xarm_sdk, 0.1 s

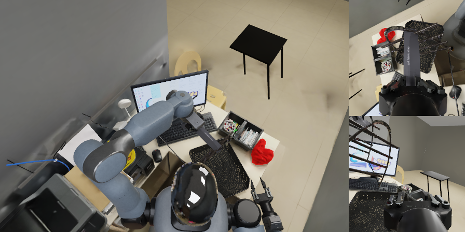R 203 -350 280, 97 13 -21, 17 -96 20, 44. L 392 -46 465, 17 -32 -93, -61 71 -36, 22. Camera -118 44 1400, 52 3 -85, 5 -100 -1
right.set_servo_cartesian([202.6, -350.2, 280.0, 136.2, -73.2, 52.7])
right.set_gripper_position(361)
left.set_servo_cartesian([391.6, -46.5, 465.1, -159.1, -4.2, -140.6])
left.set_gripper_position(177)

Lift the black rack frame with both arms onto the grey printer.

right.set_servo_cartesian([202.5, -350.3, 280.0, 136.2, -73.3, 52.9])
right.set_gripper_position(362)
left.set_servo_cartesian([393.5, -7.0, 538.2, -158.3, 0.1, -129.7])
left.set_gripper_position(0)
